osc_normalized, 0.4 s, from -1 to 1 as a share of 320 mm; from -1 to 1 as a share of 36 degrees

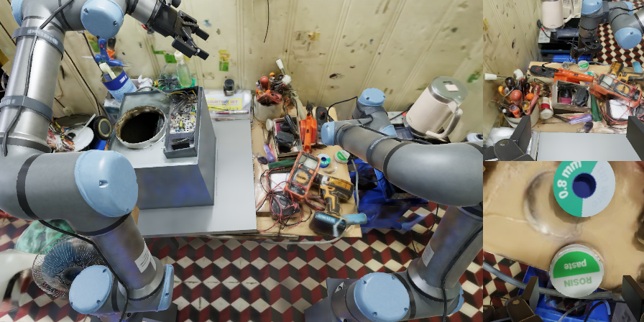R 572 -433 48, 0 0 -100, 94 35 0, 78. L 611 93 507, 7 -77 -64, -100 -8 -1, 87. Camera -108 -33 999, 55 3 -84, 3 -100 -1

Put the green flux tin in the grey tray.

[-0.001, 0.000, -0.052, 0.000, 0.000, 0.000, -0.78, 0.000, 0.000, 0.000, 0.000, 0.000, 0.000, -1.00]
